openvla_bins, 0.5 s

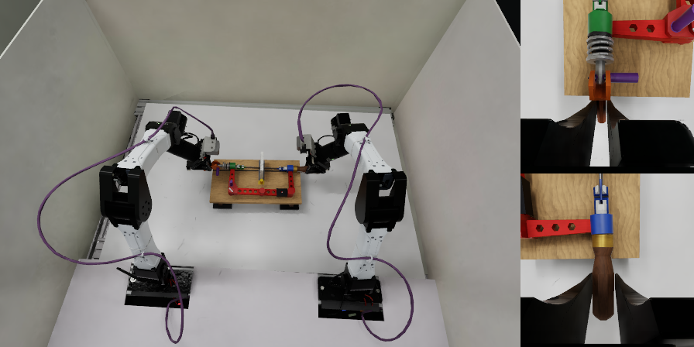R 170 -20 1013, -71 32 63, 3 -88 48, 26. L -180 -24 1005, 72 33 61, 0 88 -48, 11. Camera 984, 0 -47 -88

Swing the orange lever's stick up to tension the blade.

128 128 128 128 127 128 41 128 128 128 129 128 128 25
